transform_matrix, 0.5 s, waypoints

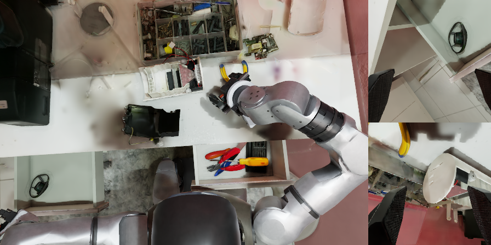R 300 -74 103, 44 31 -84, -64 77 -6, 60. L 20 487 47, 51 37 -78, -61 -49 -63, 81. Camera 151 -6 703, 11 5 -99, -6 -100 -5
right matrix: -0.631 -0.636 0.444 0.300 -0.560 0.770 0.306 -0.074 -0.536 -0.055 -0.842 0.103; gripper: 0.060
left matrix: 0.611 -0.606 0.509 0.020 -0.791 -0.485 0.372 0.487 0.021 -0.630 -0.776 0.047; gripper: 0.081

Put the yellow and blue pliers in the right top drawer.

right matrix: -0.965 -0.172 0.198 0.312 -0.169 0.985 0.033 -0.123 -0.200 -0.001 -0.980 0.079; gripper: 0.055
left matrix: 0.612 -0.605 0.509 0.020 -0.791 -0.485 0.374 0.487 0.021 -0.631 -0.776 0.048; gripper: 0.082
